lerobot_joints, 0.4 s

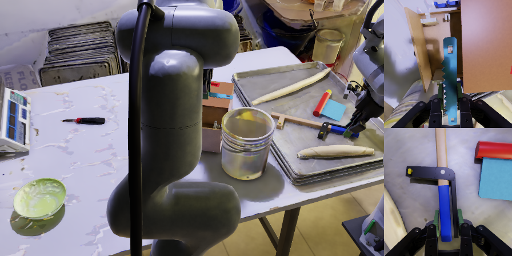R joints 14 11 -36 -151 69 149 -134, 399 -428 47, 26 32 -91, 77 -64 -1, 32. L joints -17 17 -8 -110 4 128 -85, 565 52 198, 2 1 -100, 85 -52 2, 25. Camera -482 407 966, 74 -22 -64, -29 -96 -1
{"right_j1.pos": 14.4, "right_j2.pos": 10.8, "right_j3.pos": -35.7, "right_j4.pos": -150.7, "right_j5.pos": 69.2, "right_j6.pos": 148.8, "right_j7.pos": -133.9, "right_grip.pos": 36, "left_j1.pos": -16.6, "left_j2.pos": 16.8, "left_j3.pos": -8.2, "left_j4.pos": -110.1, "left_j5.pos": 3.6, "left_j6.pos": 127.7, "left_j7.pos": -84.5, "left_grip.pos": 28}

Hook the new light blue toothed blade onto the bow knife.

{"right_j1.pos": 14.4, "right_j2.pos": 10.8, "right_j3.pos": -35.7, "right_j4.pos": -150.7, "right_j5.pos": 69.2, "right_j6.pos": 148.8, "right_j7.pos": -133.9, "right_grip.pos": 0, "left_j1.pos": -28.1, "left_j2.pos": 34.3, "left_j3.pos": -10.0, "left_j4.pos": -85.7, "left_j5.pos": 6.0, "left_j6.pos": 118.9, "left_j7.pos": -94.8, "left_grip.pos": 0}
